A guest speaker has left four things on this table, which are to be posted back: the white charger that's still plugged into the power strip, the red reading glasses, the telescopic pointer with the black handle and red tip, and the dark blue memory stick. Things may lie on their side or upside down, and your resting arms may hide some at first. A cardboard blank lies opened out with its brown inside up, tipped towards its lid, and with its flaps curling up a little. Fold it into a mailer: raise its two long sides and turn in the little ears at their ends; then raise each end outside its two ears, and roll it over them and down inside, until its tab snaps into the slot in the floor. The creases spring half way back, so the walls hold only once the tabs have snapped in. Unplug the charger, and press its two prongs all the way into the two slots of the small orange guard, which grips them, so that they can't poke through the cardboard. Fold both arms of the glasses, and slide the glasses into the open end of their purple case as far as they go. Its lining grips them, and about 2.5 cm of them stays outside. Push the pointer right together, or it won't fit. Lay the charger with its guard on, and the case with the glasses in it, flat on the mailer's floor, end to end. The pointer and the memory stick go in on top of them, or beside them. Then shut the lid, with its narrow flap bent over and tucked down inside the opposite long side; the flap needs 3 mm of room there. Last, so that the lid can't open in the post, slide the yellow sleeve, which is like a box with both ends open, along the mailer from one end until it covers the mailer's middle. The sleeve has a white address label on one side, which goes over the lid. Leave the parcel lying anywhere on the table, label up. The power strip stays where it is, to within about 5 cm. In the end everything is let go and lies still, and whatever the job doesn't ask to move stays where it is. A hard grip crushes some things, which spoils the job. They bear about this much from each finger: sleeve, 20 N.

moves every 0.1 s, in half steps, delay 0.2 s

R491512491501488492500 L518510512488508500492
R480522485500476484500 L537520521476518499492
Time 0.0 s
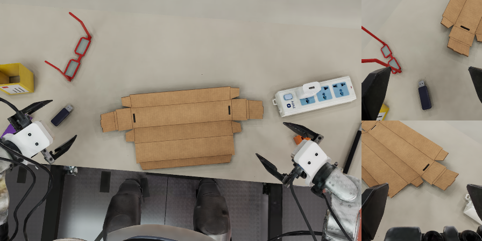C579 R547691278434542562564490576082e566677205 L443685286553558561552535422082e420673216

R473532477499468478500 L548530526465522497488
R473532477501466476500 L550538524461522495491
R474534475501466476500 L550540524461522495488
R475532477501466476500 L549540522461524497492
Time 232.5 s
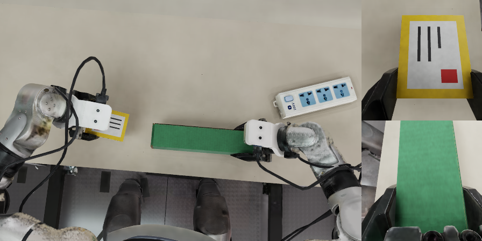C579 R530703277425567504507502600051e571650236 L461694285541591498481507402060e420654246

L527496490492492489500e500492502
L527498488492494489500
L525500489492494489500
L525496491492494489500
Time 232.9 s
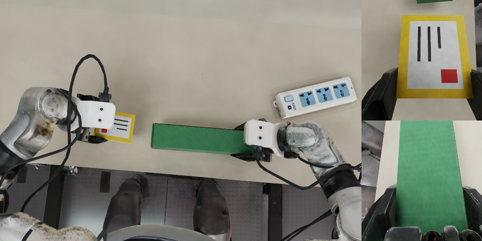C579 R530703277425567504507502600051e571650236 L465694283547588496488502401060e420653246

L525496489492494489500
L523496491495496491500
L518496496497500492500
L514496498
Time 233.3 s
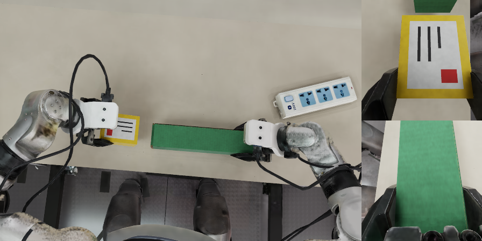C579 R530703277425567504507502600051e571650236 L468694282551586495493498400060e420654246

L510496499
L508496499
L508494499
L508496501
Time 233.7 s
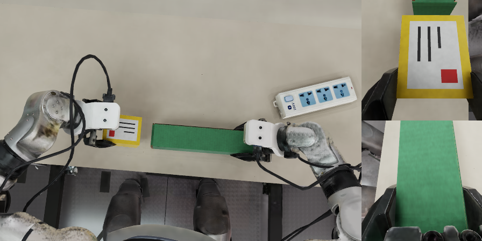C579 R530703277425567504507502600051e571650236 L469694281552585494494497400060e420654246

L506496501
L504496501
hold
hold
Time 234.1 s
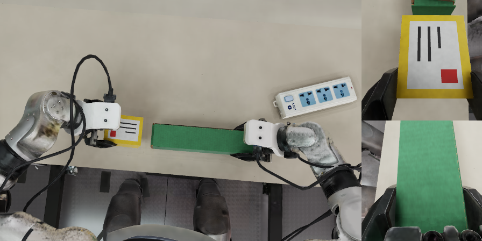C579 R530703277425567504507502600051e571650236 L469694281553585494493497400060e420654246

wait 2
L506492497
L511486492496500501500
L509488493
L503496494
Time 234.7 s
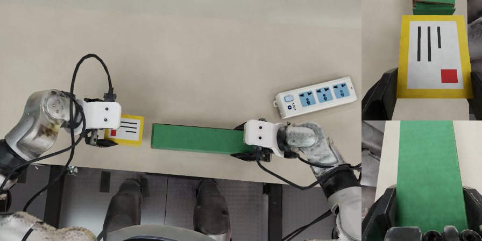C579 R530703277425567504507502600051e571650236 L470693281553584494493497400060e420654247

L499504496
L499504496
L500504498
L498504498
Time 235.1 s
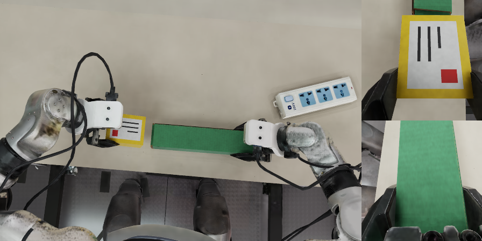C579 R530703277425567504507502600051e571650236 L471691281553584493493496400060e421654247

L498504498
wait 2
L508504499501500504500
L518508498499500508500
L524508497499500510500
L522508499501500510500
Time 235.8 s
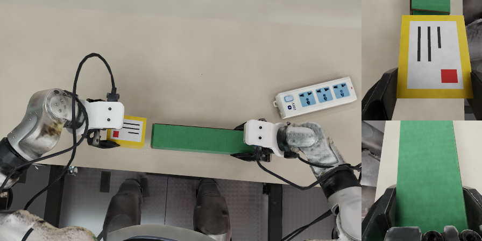C579 R530703277425567504507502600051e571650236 L472692280553585492492495400060e421654248

L512506500501498506500
L508506501
L506506501
L508510501
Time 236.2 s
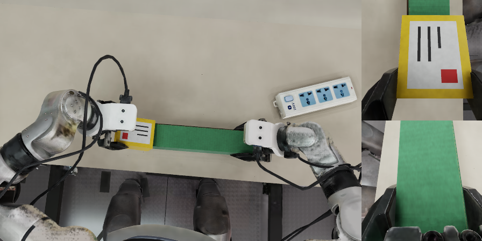C579 R530703277425567504507502600051e571650236 L476693280549587491492494400060e423655251

L506512503
L504510501
L502512502
L500516502502500498500
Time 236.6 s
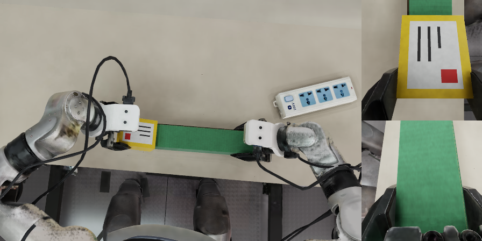C579 R530703277425567504507502600051e571650236 L477694280549587491493494400060e424656252

L500514502
L500508502
hold
hold
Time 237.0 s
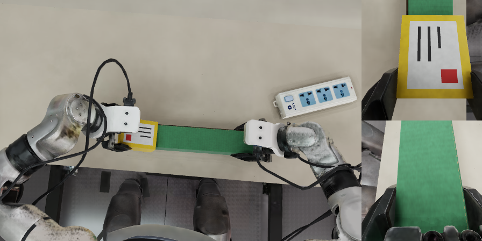C579 R530703277426567504507502600051e571650236 L477696279550586491492494400060e424657251

hold
L494502499499486496500
L489502493499472492500
L488500485499462492500
L492496487501464492500
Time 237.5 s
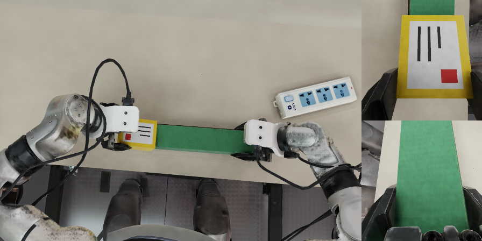C579 R530703277426567504508502600051e571650236 L476697280550586494497495400060e423658250

L497492490503476494500
L499494492502478498500
L499498492502476500500
L499502490500480500500
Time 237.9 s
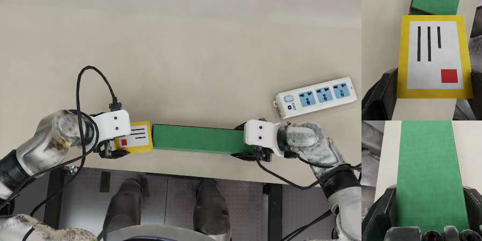C579 R530703277425567504507502600051e571650236 L474698278554584504517494402060e420658244

L501504492500490498500
L502506498501496496500
L502506498
hold
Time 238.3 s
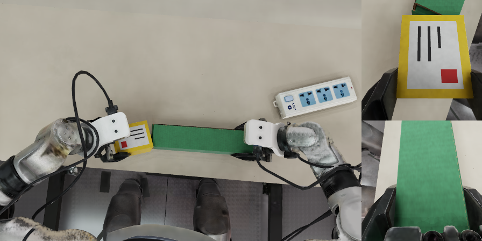C579 R530703277425567504507502600051e571650236 L474699277553584510527494404060e419659243

hold
hold
hold
hold
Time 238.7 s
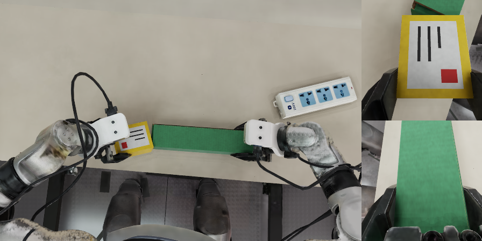C579 R530703277425567504507502600051e571650236 L474699276554583511528494404060e419660241

hold
L502508500504502487500
L504514499509502475500
L507512505512500468500
L508504515518500467500
L511498519515512474500
L509498521510524483500
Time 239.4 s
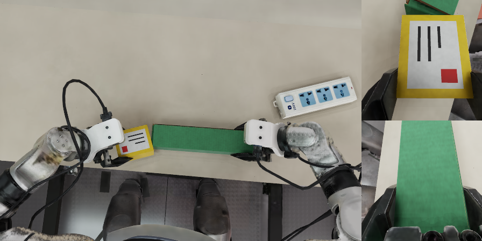C579 R530703277426567504508502600051e571650236 L475702275566574512527492404060e417663236

L509500519507534489500
L510504513501536494500
L511504509502534498500
L511504507500530500500
